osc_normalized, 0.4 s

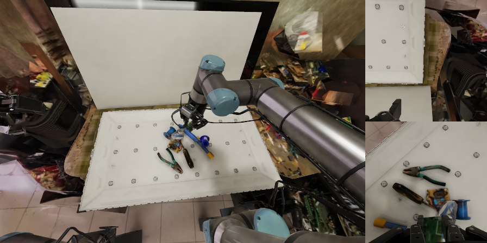R 412 -117 192, -11 16 -98, 73 68 3, 31. L 375 368 411, 47 1 -88, 1 100 2, 88. Camera 69 2 751, 55 -14 -82, -15 -99 7

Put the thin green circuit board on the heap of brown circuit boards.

[0.448, -0.589, 0.146, -0.013, -0.095, 0.235, 1.00, 0.000, 0.000, 0.000, 0.000, 0.000, 0.000, -1.00]
